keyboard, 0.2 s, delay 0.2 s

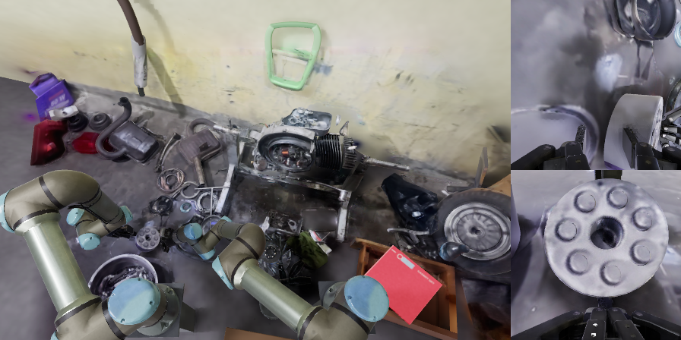R -491 1532 482, -71 71 6, 8 0 100, 0. L -627 1460 497, 46 89 5, 88 -46 8, 42. Camera 1547, 0 85 52, 100 0 0

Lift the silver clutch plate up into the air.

R> x1 L> d1 f1 i1 l4
